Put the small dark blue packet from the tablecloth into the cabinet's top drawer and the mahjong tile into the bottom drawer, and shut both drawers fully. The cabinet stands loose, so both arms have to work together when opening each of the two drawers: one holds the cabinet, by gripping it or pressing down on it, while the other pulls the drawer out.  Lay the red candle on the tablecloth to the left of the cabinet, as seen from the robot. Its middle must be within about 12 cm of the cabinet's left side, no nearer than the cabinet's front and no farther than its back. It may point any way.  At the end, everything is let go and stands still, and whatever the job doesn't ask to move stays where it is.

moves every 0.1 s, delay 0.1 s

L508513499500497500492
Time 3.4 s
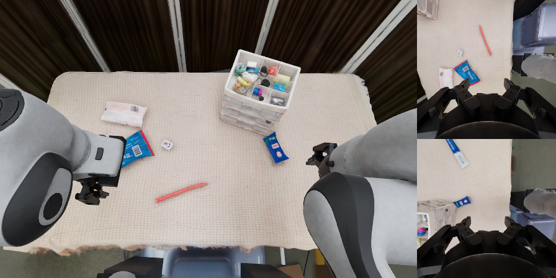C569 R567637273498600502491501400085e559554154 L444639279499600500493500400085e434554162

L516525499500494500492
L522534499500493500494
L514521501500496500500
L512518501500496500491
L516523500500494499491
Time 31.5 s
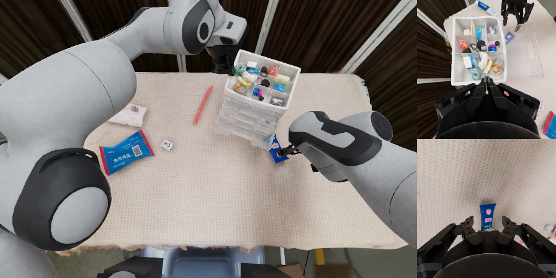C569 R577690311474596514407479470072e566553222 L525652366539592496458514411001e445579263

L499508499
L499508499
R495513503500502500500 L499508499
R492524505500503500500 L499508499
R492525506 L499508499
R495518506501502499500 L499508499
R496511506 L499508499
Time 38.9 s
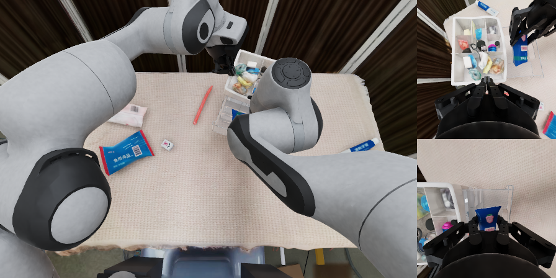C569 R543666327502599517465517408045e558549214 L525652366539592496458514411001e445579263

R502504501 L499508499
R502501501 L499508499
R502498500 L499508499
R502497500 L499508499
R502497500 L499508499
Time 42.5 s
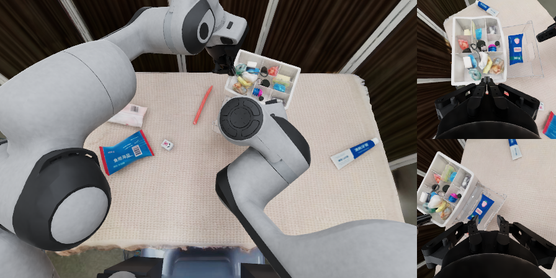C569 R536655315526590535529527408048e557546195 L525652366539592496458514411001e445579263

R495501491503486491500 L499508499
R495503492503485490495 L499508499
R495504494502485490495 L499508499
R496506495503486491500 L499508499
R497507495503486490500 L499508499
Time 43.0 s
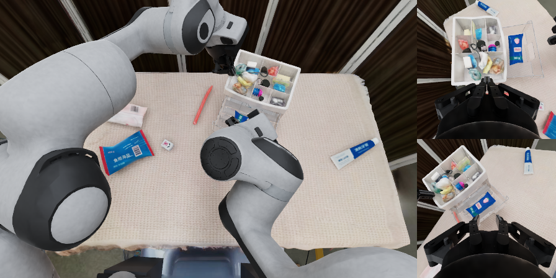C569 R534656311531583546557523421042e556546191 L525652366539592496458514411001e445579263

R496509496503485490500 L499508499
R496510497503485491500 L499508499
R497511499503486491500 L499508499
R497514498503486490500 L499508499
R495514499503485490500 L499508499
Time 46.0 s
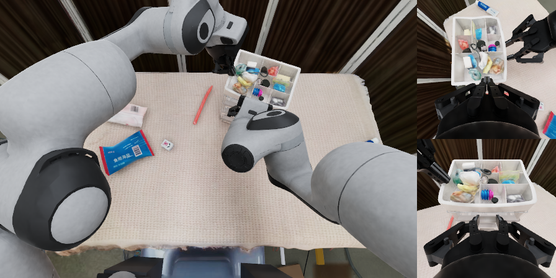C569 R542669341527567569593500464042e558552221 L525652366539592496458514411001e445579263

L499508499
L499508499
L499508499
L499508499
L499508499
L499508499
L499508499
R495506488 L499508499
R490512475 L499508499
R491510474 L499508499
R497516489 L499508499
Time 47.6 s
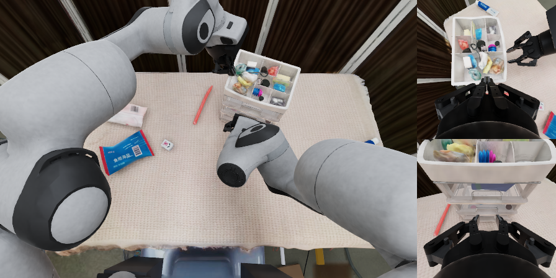C569 R540687335527567569593500464043e558557230 L525652366539592496458514411001e445579263

R499519502 L499508499
R499511502 L499508499
R499511501 L499508499
R500516500 L499508499
R499513501 L499508499
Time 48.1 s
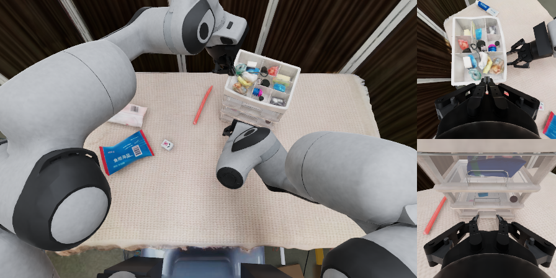C569 R540697335527568569593500464043e558561238 L525652366539592496458514411001e445579263

R498507502 L499508499
R499507500 L499508499
R499508500 L499508499
R499507501 L499508499
R499506501 L499508499
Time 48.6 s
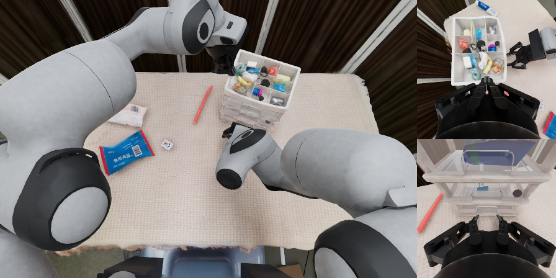C569 R540701336527567569593500464043e558564241 L525652366539592496458514411001e445579263

R499505500 L499508499
R499503500 L499508499
L499508499
L499508499
L499508499
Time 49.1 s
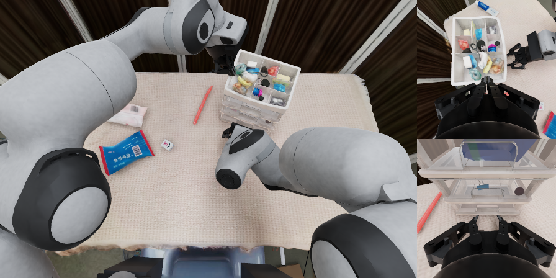C569 R540702336527567569593500464043e558566243 L525652366539592496458514411001e445579263

L499508499
L499508499
L499508499
L499508499
R502502506 L499508499
R504504511 L499508499
R505506513 L499508499
R504505510 L499508499
R502503507 L499508499
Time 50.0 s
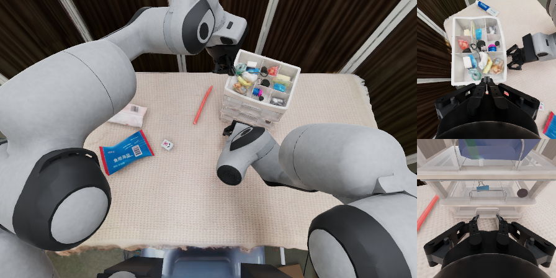C569 R541704340527567569593500464043e559568245 L525652366539592496458514411001e445579263

R502502507 L499508499
R503503507 L499508499
R503504507 L499508499
R502502505 L499508499
R501502503 L499508499
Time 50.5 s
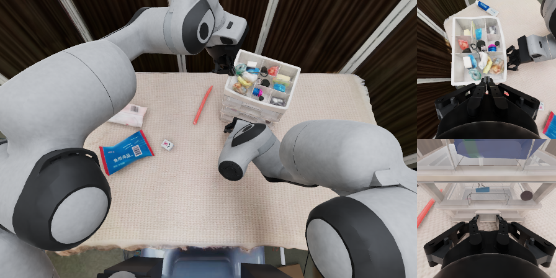C569 R542705343527567569593500464043e559569247 L525652366539592496458514411001e445579263

R501500503 L499508499
R501500502499500500516 L499508499
R501501501499500500516 L499508499
R500501500500500500513 L499508499
R500500501500500500505 L499508499
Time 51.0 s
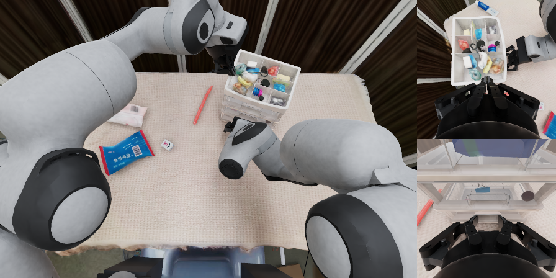C569 R543706343527567569593500464054e559569247 L525652366539592496458514411001e445579263

L499508499
L499508499
L499508499
L499508499
L499508499
L499508499
L499508499
L499508499
L499508499
L499508499
L499508499
L499508499
L499508499
L499508499
R498499496 L499508499
R497499491 L499508499
R492499477 L499508499
R488499467 L499508499
R486499462 L499508499
R487499466 L499508499
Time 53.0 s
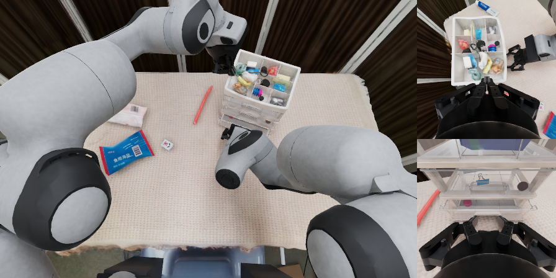C569 R538706332527568569593500464054e558567244 L525652366539592496458514411001e445579263

R492499480 L499508499
R494499484 L499508499
R495499485 L499508499
R493499481 L499508499
R494499483 L499508499
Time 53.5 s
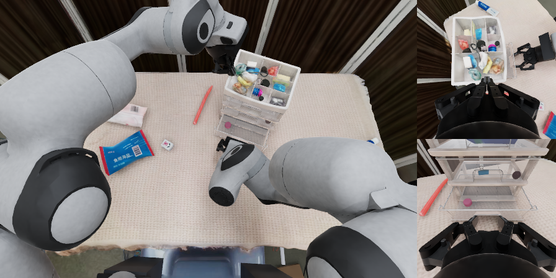C569 R535706323527568569593500464054e555564240 L525652366539592496458514411001e445579263

R497499490 L499508499
R498499493 L499508499
R498499492 L499508499
R497499491 L499508499
R497499492 L499508499
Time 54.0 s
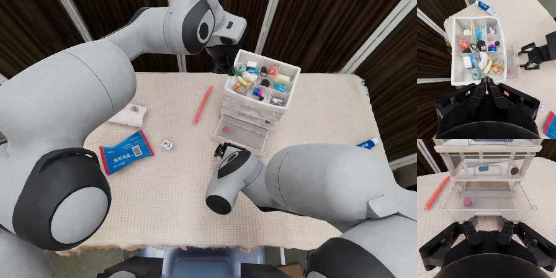C569 R533706319527568569593500464054e554562238 L525652366539592496458514411001e445579263

R498499494 L499508499
R498499493 L499508499
R498499494501500500496 L499508499
R499499495 L499508499
R500499497 L499508499
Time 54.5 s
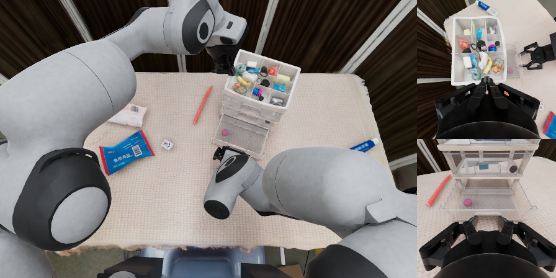C569 R532705317527567569593500464050e553562238 L525652366539592496458514411001e445579263

R501501496 L499508499
R501503496 L499508498
R501503496 L499508498
R501503496 L499508498
R501502497 L499508498
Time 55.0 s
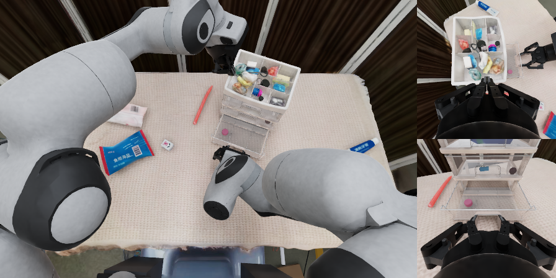C569 R532705316527567569593500464050e553561237 L525652366539592496458514411001e445579263

L499508498
L499508498
R498500493 L499508498
R496500487 L499508498
R483494487500504499507 L499508498
R472487492501507499507 L499508498
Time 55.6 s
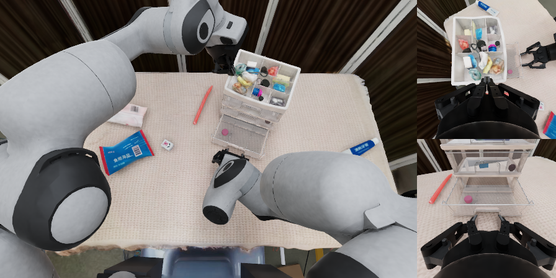C569 R530705312528567569592501462052e551561236 L525652366539592496458514411001e445579263

R467486496501507499505 L499508498
R470491498501508499506 L499508498
R473494502500510498506 L499508498
R464494505500510498505 L499508498
R474497502500507499500 L499508498
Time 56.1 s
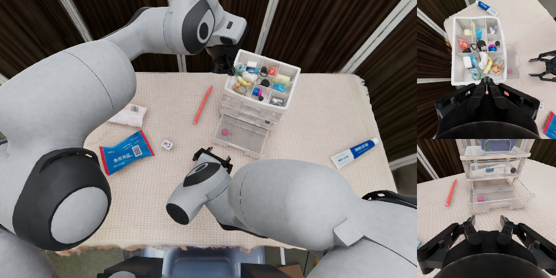C569 R512700313540565565585500448063e545562235 L525652366539592496458514411001e445579263

R478497502497503502500 L499508498
R476497503493502504500 L499508498
R464493505492502505500 L499508498
R474495502495502502500 L499508498
R477498500494501503500 L499508498
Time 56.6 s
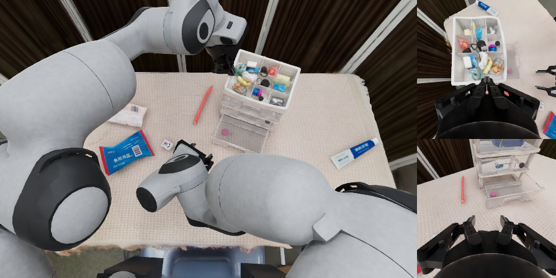C569 R498697314539571558583501444063e541564237 L525652366539592496458514411001e445579263

R473497501492501505500 L499508498
R462493505491500506500 L499508498
R476495504494500503500 L499508498
R478499501493501503500 L499508498
R472497502492501505500 L499508498
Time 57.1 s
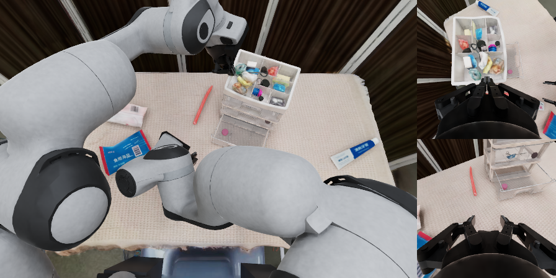C569 R485696315534580549582500443063e540567240 L525652366539592496458514411001e445579263

R463493504491500506500 L499508498
R475495503494500503500 L499508498
R483498501495501502500 L499508498
R482497501495501503500 L499508498
R481496502495500503500 L499508498
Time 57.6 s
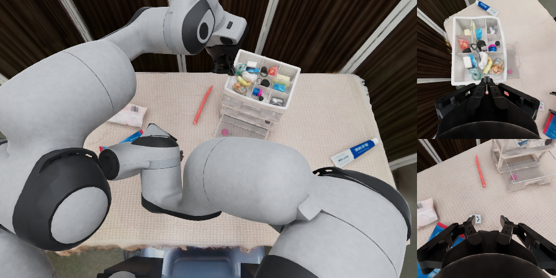C569 R471693316528588539581500442063e538570243 L525652366539592496458514411001e445579263

R485497502496500502500 L499508498
R489499501497500502500 L499508498
R490498501 L499508498
R492498501498500501500 L499508498
R492499500 L499508498
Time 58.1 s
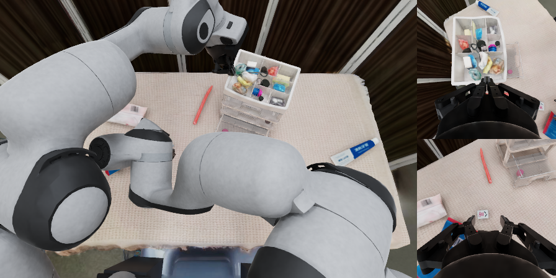C569 R466692316525590535581500442063e537572245 L525652366539592496458514411001e445579263

R492498502498500501500 L499508498
R492498502498500501500 L499508498
R494499501 L499508498
R497500500 L499508498
L499508498
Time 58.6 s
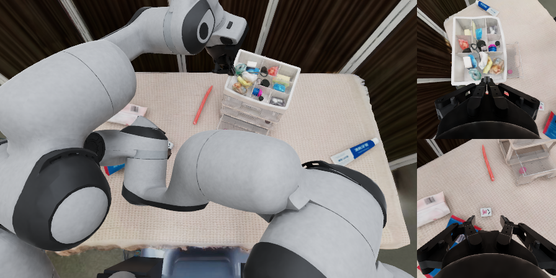C569 R463692317524591533581500441063e537573246 L525652366539592496458514411001e445579263

L499508498
L499508498
L499508498
L499508498
L499508498
L499508498
L499508498
R502512506499496501500 L499508498
R504522510499493501500 L499508498
R505523510500494501500 L499508498
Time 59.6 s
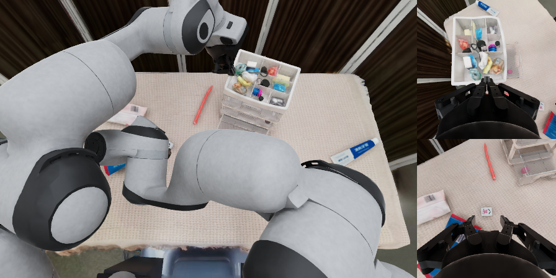C569 R464696318522592533584499446063e537574247 L525652366539592496458514411001e445579263

R504517507501495500500 L499508498
R500510505501496500500 L499508498
R502513506501497500500 L499508498
R503514506500497500500 L499508498
R501507504 L499508498
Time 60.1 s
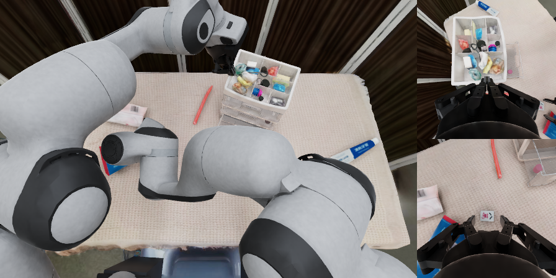C569 R466704321520592535588500452063e537578250 L525652366539592496458514411001e445579263

R499503502 L499508498
R500504503 L499508498
R501508503 L499508498
R501509504 L499508498
R500506503 L499508498
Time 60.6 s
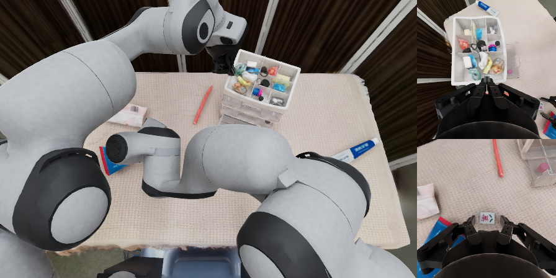C569 R466706322520592535588499452063e537580252 L525652366539592496458514411001e445579263

R500503502 L499508498
R500503502 L499508498
R500502502501500500460 L499508498
R500502502501500500460 L499508498
R499501501501500500460 L499508498
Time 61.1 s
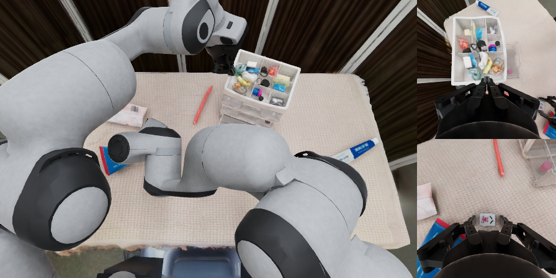C569 R466707323520592535588499452050e537581252 L525652366539592496458514411001e445579263

R499501500500500500460 L499508498
R499501500500500500460 L499508498
R500501500500500500463 L499508498
R500501501500500500463 L499508498
R500501501500500500463 L499508498
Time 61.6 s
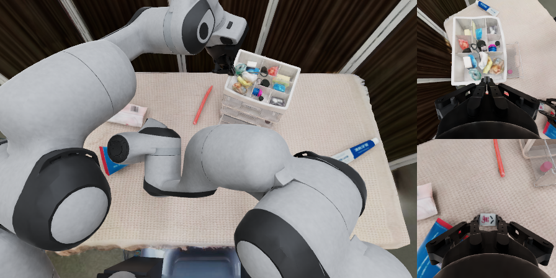C569 R466707323520591535588500452037e537579251 L525652366539592496458514411001e445579263

L499508498
L499508498
L499508498
L499508498
L499508498
L499508498
L499508498
L499508498
L499508498
L499508498
L499508498
L499508498
R504480498 L499508498
R508459497 L499508498
R521457499500499500490 L499508498
R531474501 L499508498
R536492502499498500490 L499508498
R522494502 L499508498
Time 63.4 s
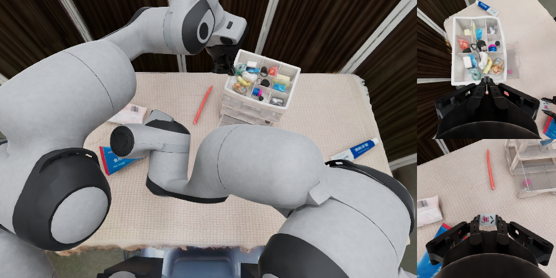C569 R477695324519592535589499453037e543570245 L525652366539592496458514411001e445579263

R521485501 L499508498
R524486499500498500490 L499508498
R535485502 L499508498
R526489503 L499508498
R522492500500499500490 L499508498
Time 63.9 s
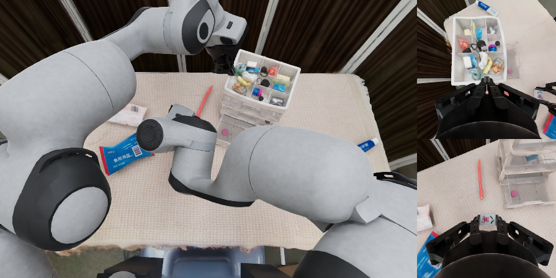C569 R491688326518592536589500455037e550564239 L525652366539592496458514411001e445579263

R524492500500498500490 L499508498
R537488503 L499508498
R526492503 L499508498
R521496500500498500490 L499508498
R525497500 L499508498
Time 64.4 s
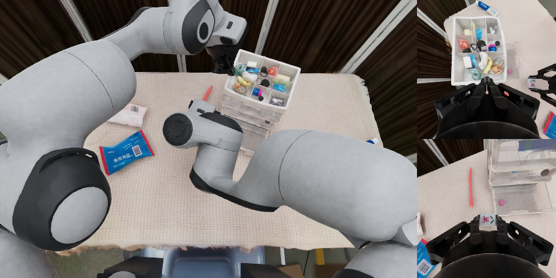C569 R502686327517592536591500458037e555559234 L525652366539592496458514411001e445579263

R539495504500498500490 L499508498
R526496503 L499508498
R520500500 L499508498
R524501500500499499490 L499508498
R538501503501498499490 L499508498
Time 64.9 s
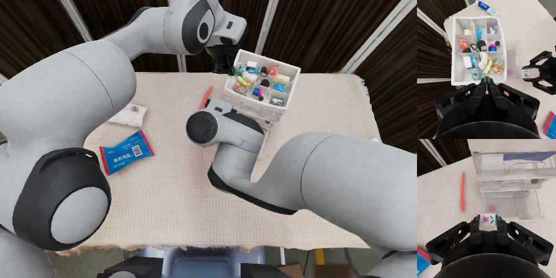C569 R517685328517592536591500459037e559557232 L525652366539592496458514411001e445579263

R527500503 L499508498
R522501501 L499508498
R525501502500498499490 L499508498
R538503504 L499508498
R527503502 L499508498
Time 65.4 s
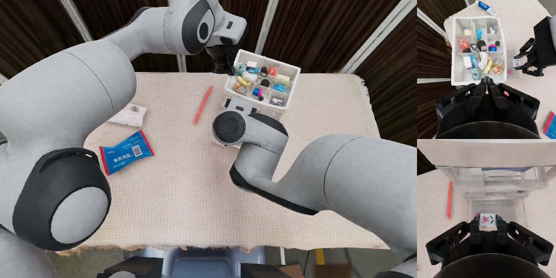C569 R534687331516592537592500461037e563557231 L525652366539592496458514411001e445579263

R517511502 L499508498
R513517503500498500490 L499508498
R515516504 L499508498
R508515504 L499508498
R499513503 L499508498
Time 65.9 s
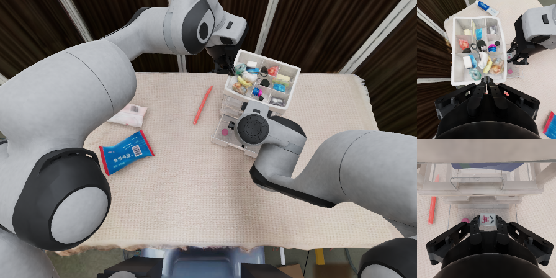C569 R542694332514592537593501463037e567560236 L525652366539592496458514411001e445579263

R497517502 L499508498
R502514503 L499508498
R502506503 L499508498
R500505501 L499508498
R499506501 L499508498
